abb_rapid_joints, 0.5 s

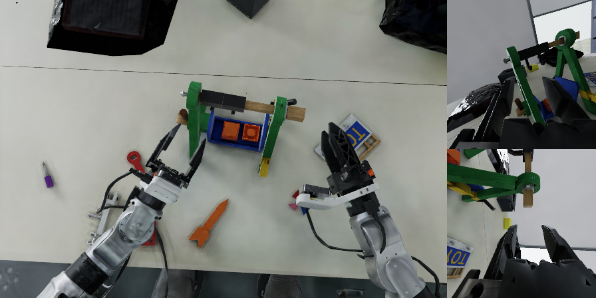R joints -13 -63 16 -32 -30 13 5, 342 -131 192, 90 44 -1, 1 1 100, 40. L joints -11 47 -29 -18 -19 -13 15, 326 92 155, 88 -43 19, -36 -88 -31, 43. Camera 145 19 834, 24 2 -97, 10 -100 0
T_ROB_R: MoveAbsJ [-13.4,-63.1,15.9,-32.2,-30.2,12.9,5.3], vmax, fine, tool0;
T_ROB_R: g_MoveTo 40.2;
T_ROB_L: MoveAbsJ [-10.6,47.4,-29.2,-17.5,-18.8,-13.2,15.1], vmax, fine, tool0;
T_ROB_L: g_MoveTo 43.0;

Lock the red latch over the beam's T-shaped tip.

T_ROB_R: MoveAbsJ [-13.0,-63.5,15.5,-32.1,-29.6,12.5,5.0], vmax, fine, tool0;
T_ROB_R: g_MoveTo 41.0;
T_ROB_L: MoveAbsJ [-16.8,67.8,-26.0,-6.5,-19.8,-23.0,-11.9], vmax, fine, tool0;
T_ROB_L: g_MoveTo 45.1;
